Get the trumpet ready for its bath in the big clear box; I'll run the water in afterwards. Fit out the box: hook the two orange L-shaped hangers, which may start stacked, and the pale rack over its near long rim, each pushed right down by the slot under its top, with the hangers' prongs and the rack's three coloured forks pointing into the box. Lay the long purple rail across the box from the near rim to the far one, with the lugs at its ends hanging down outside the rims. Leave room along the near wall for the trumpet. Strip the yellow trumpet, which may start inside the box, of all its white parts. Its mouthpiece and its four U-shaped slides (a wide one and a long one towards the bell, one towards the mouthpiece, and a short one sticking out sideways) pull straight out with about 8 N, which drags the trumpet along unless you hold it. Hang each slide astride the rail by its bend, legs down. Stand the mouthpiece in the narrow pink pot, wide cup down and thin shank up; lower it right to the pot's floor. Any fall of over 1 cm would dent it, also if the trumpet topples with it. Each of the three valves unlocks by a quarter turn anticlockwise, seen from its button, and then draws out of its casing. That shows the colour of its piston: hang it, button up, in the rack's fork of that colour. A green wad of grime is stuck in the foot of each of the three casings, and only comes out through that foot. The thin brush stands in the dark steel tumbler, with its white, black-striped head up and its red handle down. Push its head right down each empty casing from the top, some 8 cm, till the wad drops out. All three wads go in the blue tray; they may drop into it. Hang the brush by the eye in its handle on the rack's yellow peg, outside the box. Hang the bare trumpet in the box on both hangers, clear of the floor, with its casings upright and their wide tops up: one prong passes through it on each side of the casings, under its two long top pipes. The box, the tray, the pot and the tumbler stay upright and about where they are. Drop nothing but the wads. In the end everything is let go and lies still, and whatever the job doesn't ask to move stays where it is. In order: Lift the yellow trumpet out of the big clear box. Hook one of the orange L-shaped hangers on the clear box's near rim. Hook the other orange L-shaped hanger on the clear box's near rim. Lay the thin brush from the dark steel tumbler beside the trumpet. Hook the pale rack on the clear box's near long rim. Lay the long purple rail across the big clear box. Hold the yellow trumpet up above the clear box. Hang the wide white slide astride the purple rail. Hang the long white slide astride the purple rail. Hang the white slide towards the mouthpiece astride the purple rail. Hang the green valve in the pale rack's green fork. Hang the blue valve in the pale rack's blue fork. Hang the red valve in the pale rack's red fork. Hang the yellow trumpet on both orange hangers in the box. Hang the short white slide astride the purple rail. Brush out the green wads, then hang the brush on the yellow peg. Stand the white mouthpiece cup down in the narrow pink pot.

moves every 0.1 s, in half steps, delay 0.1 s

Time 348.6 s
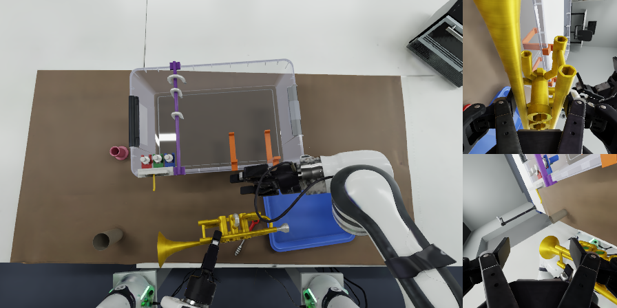C583 R505649246407536488537581455077e596583145 L494665213529538588512407536057e425611079

R539494451453518481490
R537494450453518481495
R534494451451518483490
R533496450451518483495
R533498450451518483490
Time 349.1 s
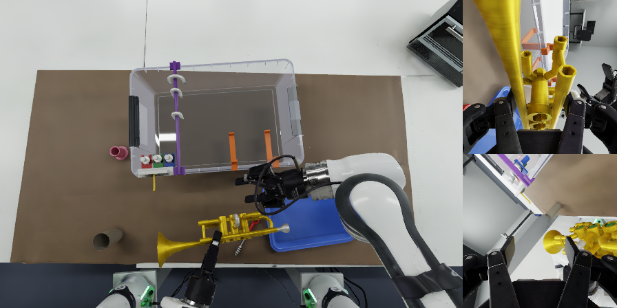C583 R509649243410542487539560430066e596582141 L494665213529537588512407535057e425611079

R530498450453516481495
R528498449453516481490
R525498450453516481494
R521498449453518481494
R521500449453518484500
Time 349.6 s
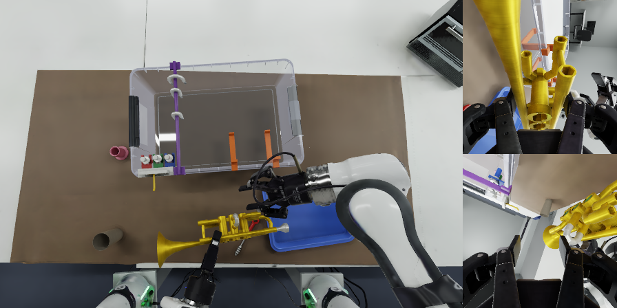C583 R511650238414548482535529411053e595582139 L493665214529537588512407535057e425611079

R517502447453518484500
R517504447453516481500
R516506446454516482500
R514506449460514484500
R510504454468512487500
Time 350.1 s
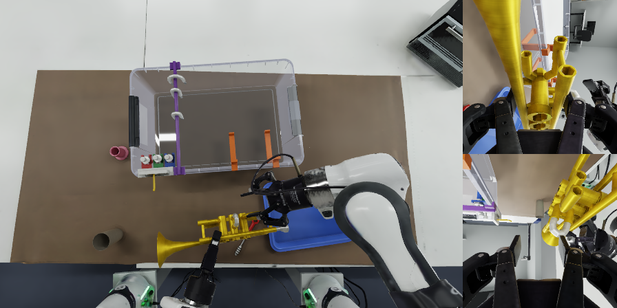C583 R512652233418551476526496404052e595582139 L493665214529537588512407535057e425611079

R509506456472510489500
R509506456473510490500
R511506457473508490500
R510506459478508490500
R511502464485504493500
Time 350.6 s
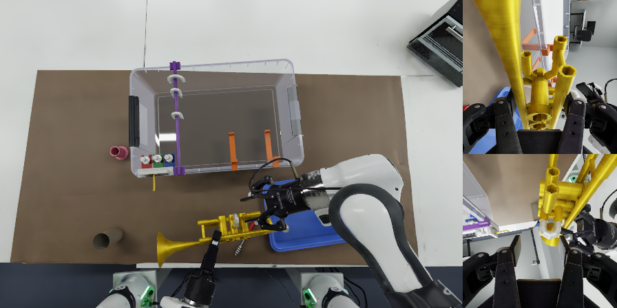C583 R512653229419552472518476405052e595582138 L493665214529537588512407535057e425611079

R512500470492502497500
R513498473
R513496475
R513496475
R512496477
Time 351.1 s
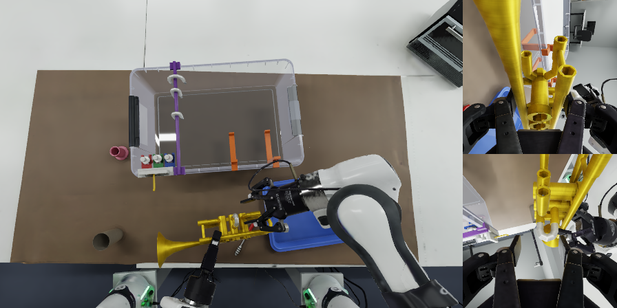C583 R512654228420552470516471406052e595582138 L493665214529537588512407535057e425611079

R511496479
R508494484
R505494489
R503496495
hold
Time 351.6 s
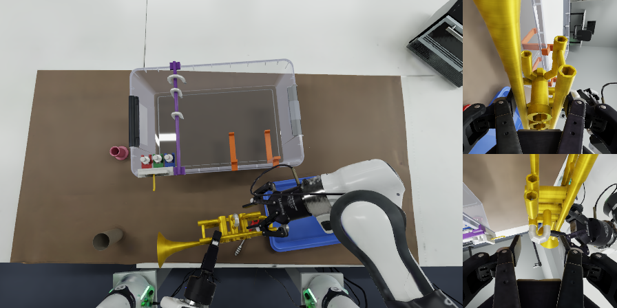C583 R513654225421553470516471406052e595582135 L493665213529537588512407535057e425611079

R498498503
R497498505
R495498504
R495498504
R494498506
R494498506
R495500504
R495500504
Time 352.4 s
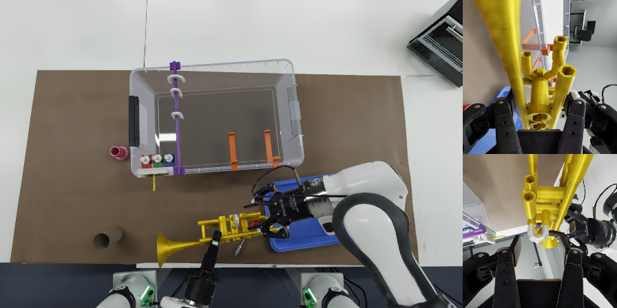C583 R514653225420553471515471406052e595582134 L493665213529537588512407535057e425611079

R495502504
R495502504
R496502502
R496502502
R496502502
R496500502
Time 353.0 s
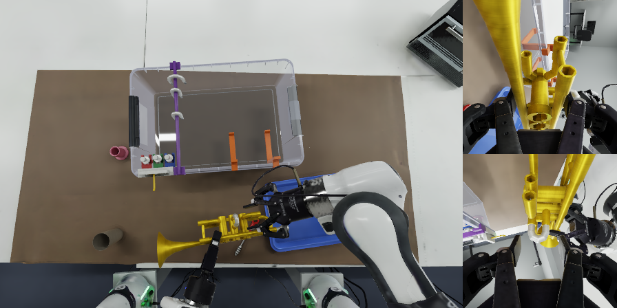C583 R513653225420552470516471406052e595582134 L493665213529537588512407535057e425611079

R496498502
R498498503
R498496503
hold
hold
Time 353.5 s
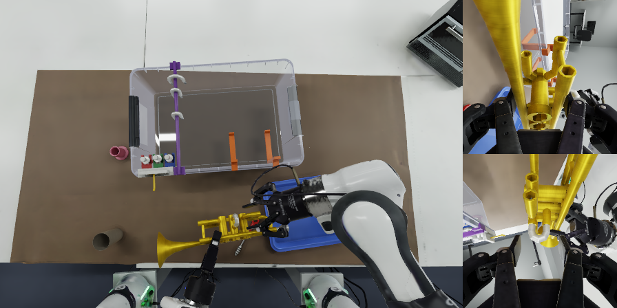C583 R513653225420552470516471406052e595582135 L493665213529537588512407535057e425611079

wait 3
R492510495
R482518491503500499500
R482520491
R479522491
R480524490
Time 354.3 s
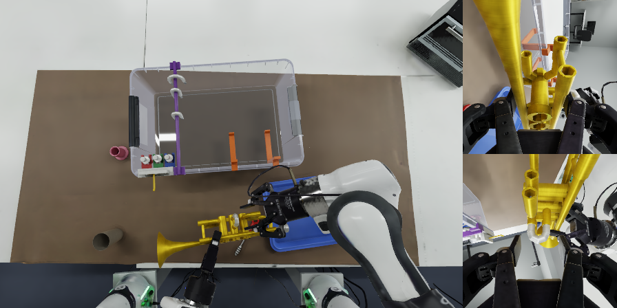C583 R511654224420552469517471406052e595582136 L493665213529537588512407535057e425611079

R482524491
R488520492
R488520492
R488520492
R487520491
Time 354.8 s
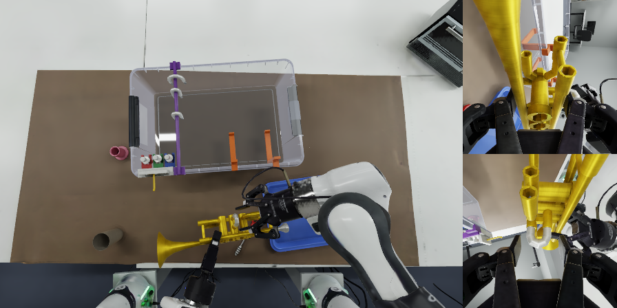C583 R508656224420552469517471406052e595582136 L493665213529537588512407535057e425611079

R487522491
R490518493
R496516495
R498514496
R499512497
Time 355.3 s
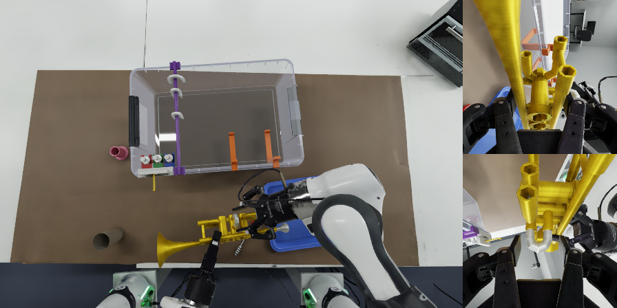C583 R506657223420552469518471406052e594582137 L493665213529537588512407535057e425611079

R499512497
R500512496
R500510496
R502506497
R504500498
R504498498
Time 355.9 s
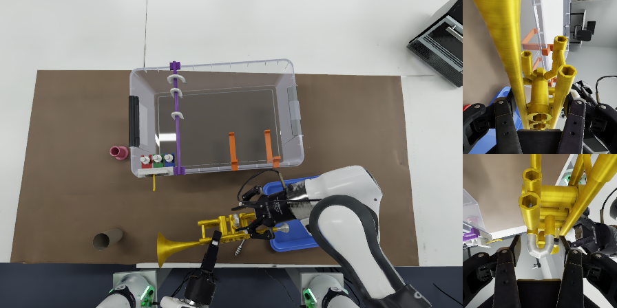C583 R506659223420552470517472406052e594582136 L493665213529537588512407535057e425611079

R504496498
R504496498
R504496498
R504496498
R504496498
R504498498
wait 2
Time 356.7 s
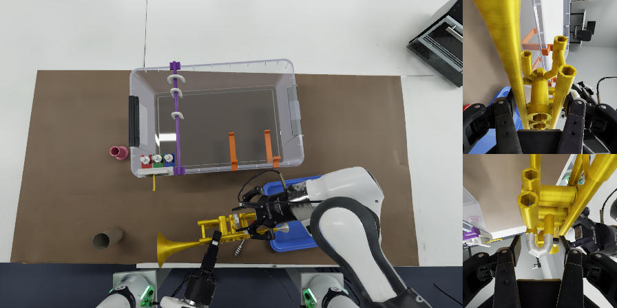C583 R506658222420552471517473405052e594582135 L493665213529537588512407535057e425611079

hold
R500500500499500502460
R500500500499500502460
R500500500499500502460
R500500500500500500462
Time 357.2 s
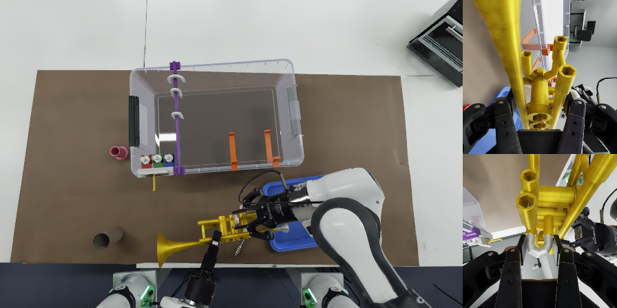C583 R506659222420552471516472405037e594582135 L493665213529537588512407535057e425611079

R498500499500500500465
R498498499500500500465
R498498499500500500465
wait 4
R501492503 L498506499499502502490
R501486506502500501490 L497514498
R502480508 L498520496497502505490
R502474511503502502490 L496526495497504505490
R501468513 L494532494494504506490
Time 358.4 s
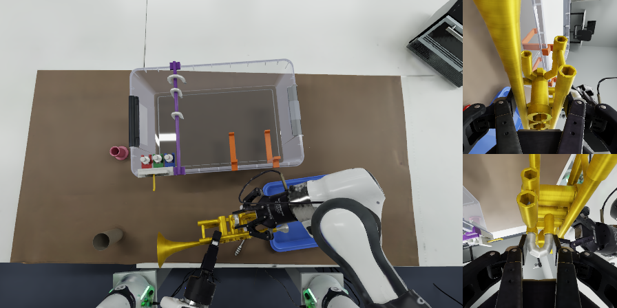C583 R506658222420552472516473405035e594582135 L493665213529537588513407535057e424611079

R502464516 L494540491493504507490
R502464516 L494540491493504507490
R503458518505502503490 L492546490493504507490
R503458518504502505490 L493546488491504506490
R501466513 L497536491492504505490
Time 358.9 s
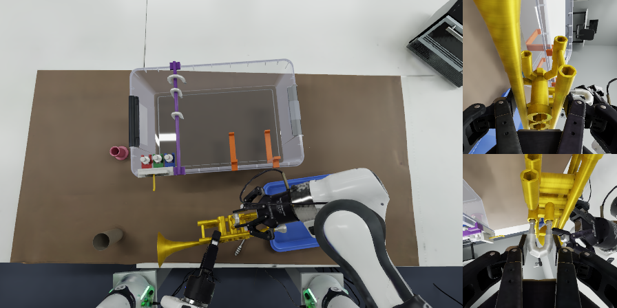C583 R506656224419552474515475404035e594582134 L492669213528539587515408536057e424611079

R505478508 L500520493497502501490
R504484505496498500490 L503512495499500497490
R507488504494498498490 L503506495502500494490
R507488504494498498490 L502504497504498493490
R508490505492498497490 L500500500507498493490
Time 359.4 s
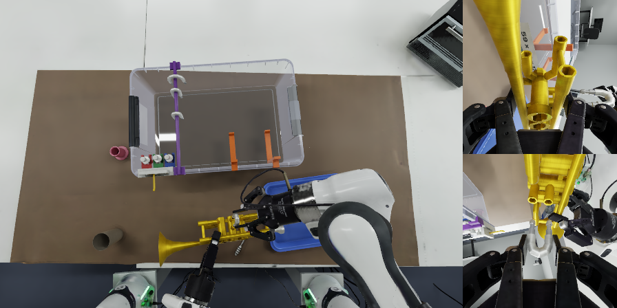C583 R506653224418552474515476404035e594582132 L492672211529541586516409538057e424611079

R508492505492498497490 L499496502510498492490
R508492505492498497490 L498492503510498492490
R507494507493498496490 L496488507510498495490
R507494507493498496490 L496486507510498495490
R506496509493498496490 L497488508509498497490
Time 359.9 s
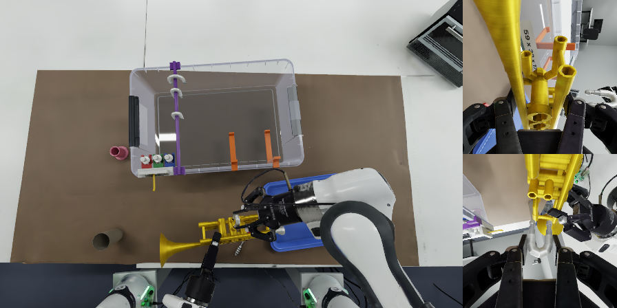C583 R507652224418551473516475404035e594582133 L493674210529541586514409539057e425613077

R505500508495498497490 L497486508509498497490
R501504506 L499484509510498499490
R498508506 L499482509509500501490
R498508503 L500484504507500500490
R496506502 L502490501
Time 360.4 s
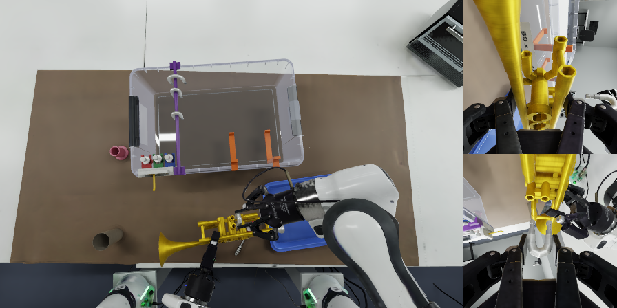C583 R508652224419552472516473405035e594582134 L492673211529538588512408536057e426617074

L501496498
hold
hold
R498498496
hold
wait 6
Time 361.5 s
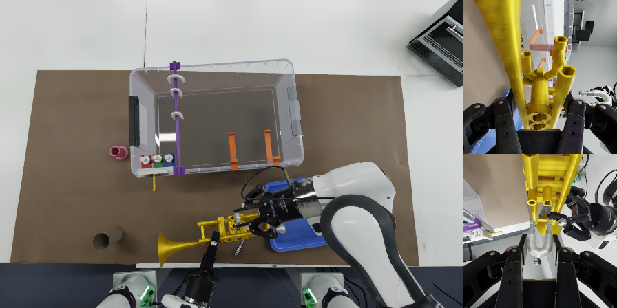C583 R507652225419551471517472406035e594582135 L492672212529536589511407534057e426620073

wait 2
R504498505521484497490
R505498510538470496490
R504494519551456495490
R500494526555448495490
R497496531555444495490
R495502537553440499490
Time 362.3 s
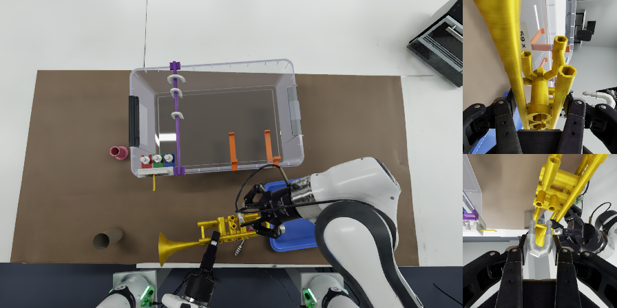C583 R509651226429563470536495407035e594582136 L492672212529537588511407535057e426619073

R493506543550438499490 L500494500
R493508548549436501490 L501494498
R491508551548436500490 L501496498
R490508553547434501490 L501498498
R489506555545432500490
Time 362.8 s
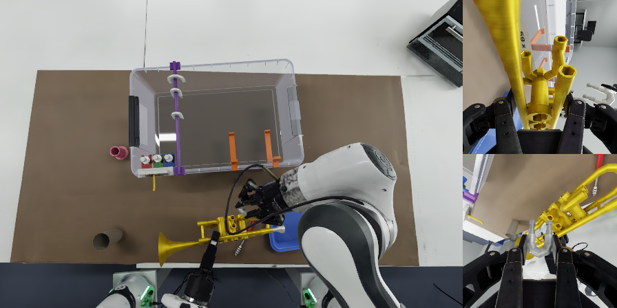C583 R510651231444577470568523431035e594583142 L492672212529537588511407535057e426619073

R488508556545432500490
R485508557545430500490
R484510559543430499490
R482510562543428499490
R479512565542428498490
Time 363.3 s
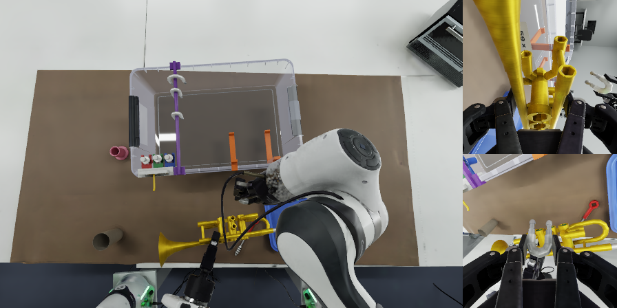C583 R511651239459588475590535475035e593584149 L492672211529537588512407535057e426619073

R476512568539426499490
R473514571539424499490
R471514571537422498490
R468516572538422496490
R465516573537420495490
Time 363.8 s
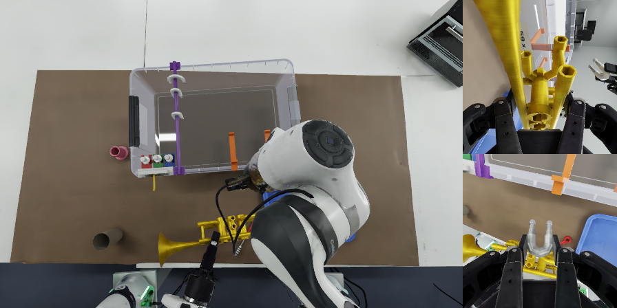C583 R509652249474595485591530529035e591586157 L492672211529537588512407535057e426619073

R462516573535420494490
R458518573534418491490
R457518574533418490490
R452520574531416489490
R451520573530416486490
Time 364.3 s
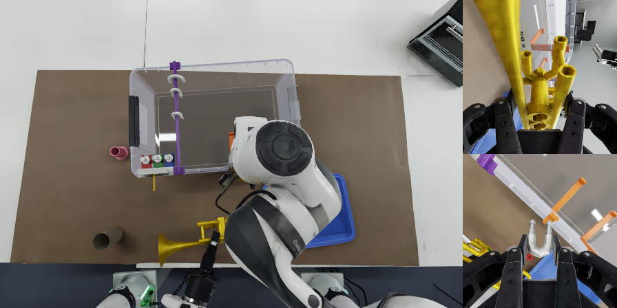C583 R505652261488599501561506579035e587590165 L492672211529537588512407535057e426619073

R446522572529416485490
R445524571530416483490
R440526571529416481490
R438526570527416480490
R435528568527416477490
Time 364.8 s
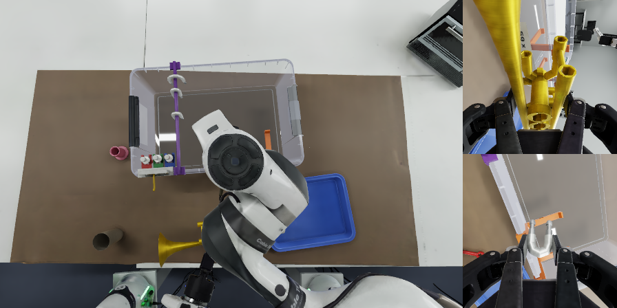C583 R499653271496598518517483597035e583594171 L492672211529537588512407535057e426619073

R432528565526416474490
R431530563525416473490
R428532560526418471490
R425532557525420469490
R425534554523422467490
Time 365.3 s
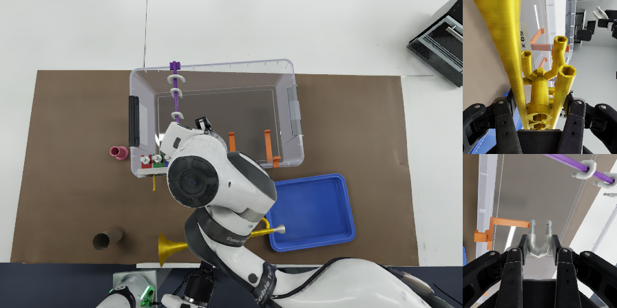C583 R489655282501593537462466586035e578599176 L492672211529537588512407535057e426619073

R424536548523424465490
R424536548523426465490
R424538544523428465490
R425540542524430463490
R428542537522436462490
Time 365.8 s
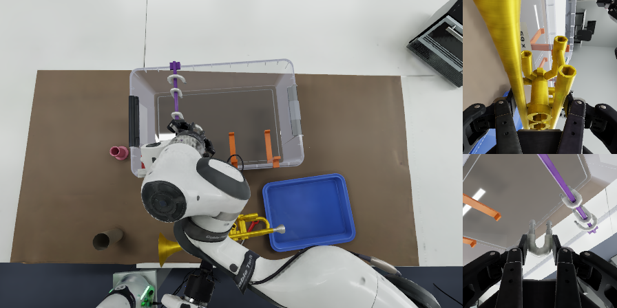C583 R477657288501585553421468552035e572604180 L492672211529537588512407535057e426619073

R431542534522438462490
R433542530521444464490
R434540529520446465490
R439540525518452469490
R443540523515456469490
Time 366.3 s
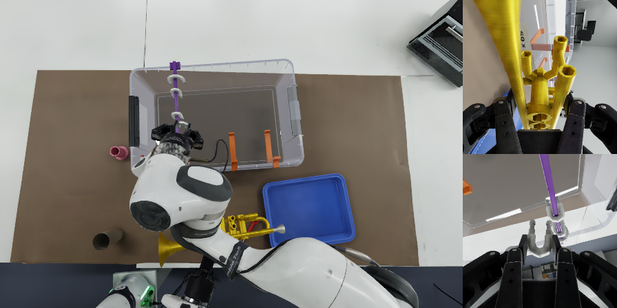C583 R467660292498575566403484516035e567609182 L492672211529537588512407535057e426619073

R449538520513462473490
R455536518512468477490
R466532516508478484490
R477528514504486491490
R482526512500492496490
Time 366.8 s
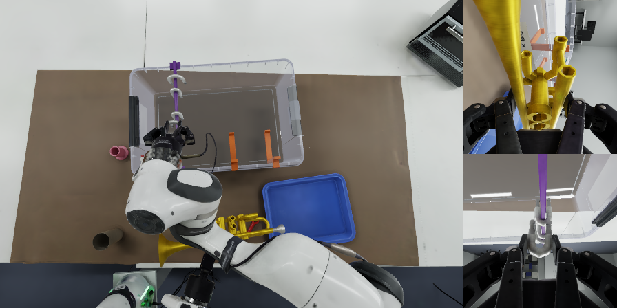C583 R460663294496570571400498496035e564613183 L492672211529537588512407535057e426619073

R485524512499494497490
R488524511499494497490
R486526510
R487524509
R491518506
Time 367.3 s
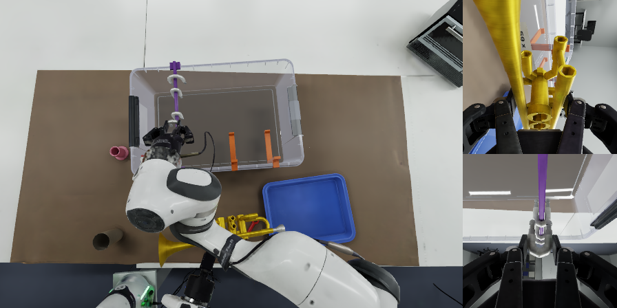C583 R459664295495570571400500494035e563614184 L492672211529537588512407535057e426619073

R495508504
hold
R501494498
R502494497
R502496497
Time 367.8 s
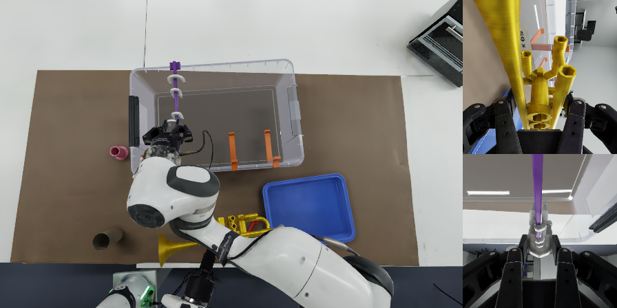C583 R458666296494570571400500493035e562616185 L492672211529537588512407535057e426619073

R504498498
R504500498
R504500498
R504500498
R504500498
R504500498
R504500498
R504500498
R504500498
R504500498
R504500498
R504500498
R505502496507502500490
R508506495516502501490
R506510494515502503490
R504514491509502504490
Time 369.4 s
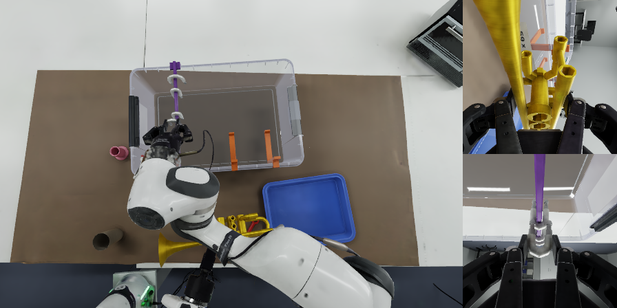C583 R458666296495567574400501493035e562616185 L492672211529537588512407535057e426619073

R504516491505502503490
R502514494
R499514494504502505490
R498516496503502507490
R496516495503502507490
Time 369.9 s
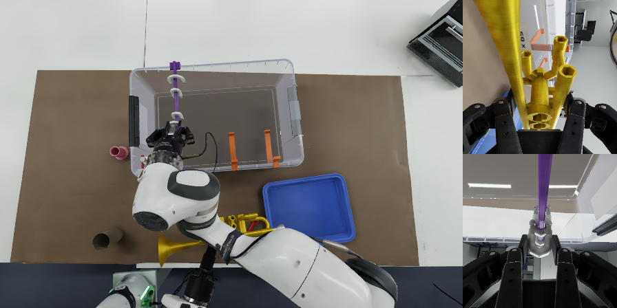C583 R459670296496566575400502493035e562615184 L492672212529537588512407535057e426619073

R496518495501502506490
R495518497
R495520497503502507490
R492522497503502507490
R492524497503502507490
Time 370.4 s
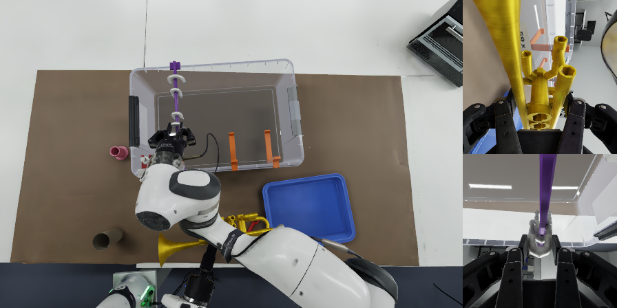C583 R460672296496566575400502493035e562615184 L492672212529537588512407535057e426619073

R491524499
R491524499
R490526501
R490528501
R490528501
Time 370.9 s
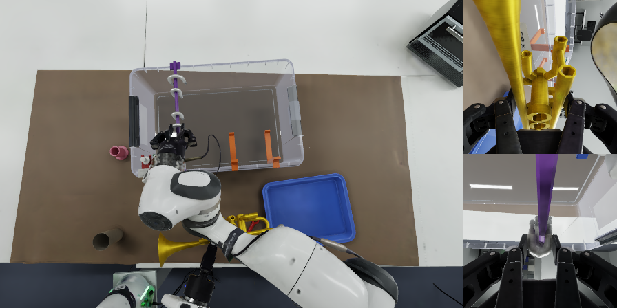C583 R460675295496565576400502493035e562615184 L492672212529537588512407535057e426619073

R490534501
R492532502
R492530502
R489522502
R488516504501500506490
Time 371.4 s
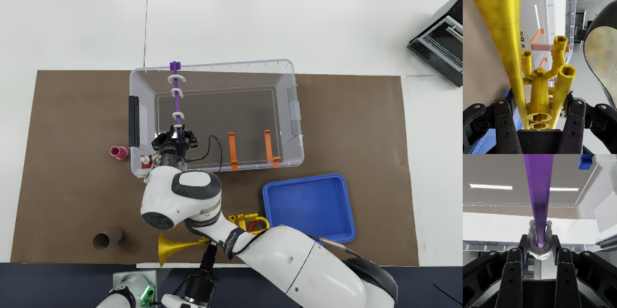C583 R460678295497565576400502493035e562615184 L492672211529537588512407535057e426619073

R486512503501500506490
R486512503501500506490
R487512501
R490508501
R492502502
